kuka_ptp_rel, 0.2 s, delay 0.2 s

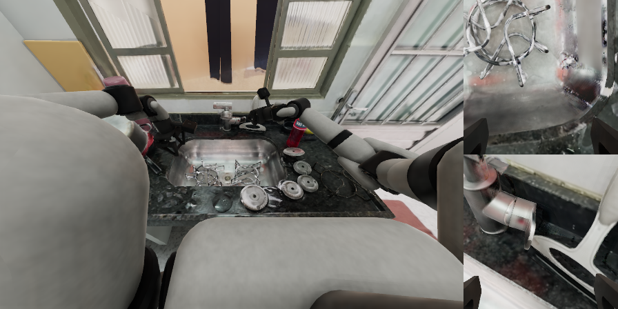R joints -37 32 -31 -100 52 43 4, 664 -65 151, 72 45 -52, 53 -85 0, 77. L joints -55 80 -52 -117 7 16 -75, 448 266 128, -3 -20 -98, -99 11 1, 67. Torso joints 699. Base. Camera 64 58 488, 69 -1 -72, 0 -100 1

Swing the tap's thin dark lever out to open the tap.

R: PTP_REL {A1 0.20, A2 -0.13, A3 -0.27, A4 -0.13, A5 0.00, A6 0.17, A7 0.08}
R: GRIP(78.3)
L: GRIP(67.9)
